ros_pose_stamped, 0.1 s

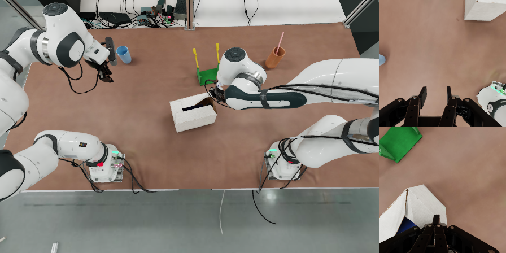R 253 -139 211, 0 1 -100, -50 -87 0, 0. L 337 406 328, 0 0 -100, -97 -26 0, 43. Camera -151 9 1051, 30 1 -95, -1 -100 -1
right_pose: {position: {x: 0.2528, y: -0.1392, z: 0.2108}, orientation: {x: -0.966, y: 0.258, z: 0.002, w: 0.003}}
right_gripper: {position: 0.0003}
left_pose: {position: {x: 0.3372, y: 0.4055, z: 0.3279}, orientation: {x: 0.794, y: -0.608, z: 0.002, w: 0.001}}
left_gripper: {position: 0.0428}

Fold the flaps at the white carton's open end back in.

right_pose: {position: {x: 0.2461, y: -0.0900, z: 0.1979}, orientation: {x: -0.964, y: 0.268, z: 0.000, w: -0.002}}
right_gripper: {position: 0.0002}
left_pose: {position: {x: 0.3374, y: 0.4054, z: 0.3277}, orientation: {x: 0.794, y: -0.608, z: 0.002, w: 0.001}}
left_gripper: {position: 0.0433}
